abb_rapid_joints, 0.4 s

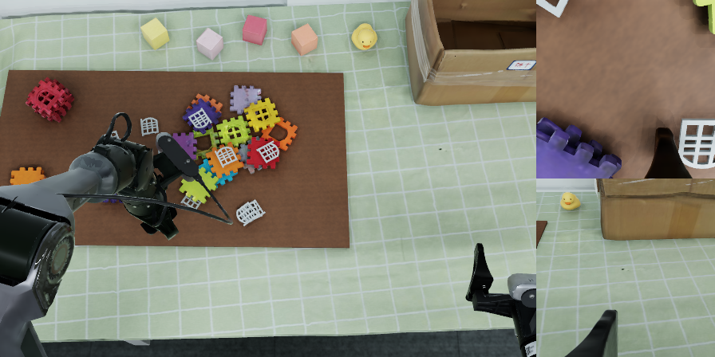R joints -3 -1 2 0 25 -3, 171 -313 179, 92 -8 -39, -6 -100 5, 100. L joints -17 111 -52 -1 34 33, 287 205 22, -1 1 -100, -78 -63 0, 40. Camera -3 24 971, 34 -1 -94, -2 -100 0
T_ROB_R: MoveAbsJ [-3.3,-0.9,2.5,-0.2,24.6,-2.8], vmax, fine, tool0;
T_ROB_R: g_MoveTo 99.8;
T_ROB_L: MoveAbsJ [-16.7,110.7,-51.7,-1.0,34.2,33.5], vmax, fine, tool0;
T_ROB_L: g_MoveTo 40.0;

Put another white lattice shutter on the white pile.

T_ROB_L: MoveAbsJ [-16.5,111.2,-51.4,-1.4,33.8,34.1], vmax, fine, tool0;
T_ROB_L: g_MoveTo 18.1;
